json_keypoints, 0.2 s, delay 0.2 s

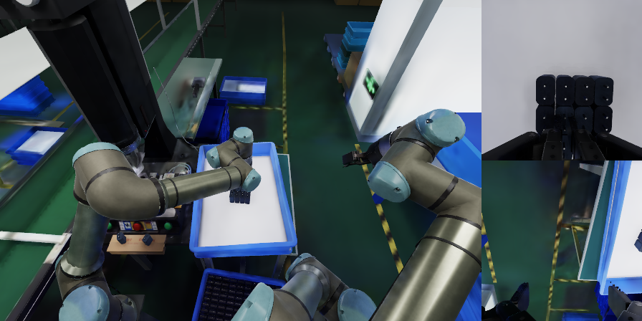R 376 -438 444, 47 2 -88, -1 100 2, 88. L 530 -64 115, -4 0 -100, 9 100 0, 10. Camera -115 -68 997, 67 2 -74, 1 -100 -1
{"right": {"points": [319.0, -440.6, 549.3, 376.4, -491.6, 442.6, 375.4, -384.0, 444.9]}, "left": {"points": [534.2, -63.6, 235.3, 531.1, -48.5, 115.3, 528.4, -78.5, 115.4]}}

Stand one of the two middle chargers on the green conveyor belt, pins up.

{"left": {"points": [533.4, -63.3, 226.9, 530.0, -47.7, 107.0, 527.3, -78.3, 107.0]}}
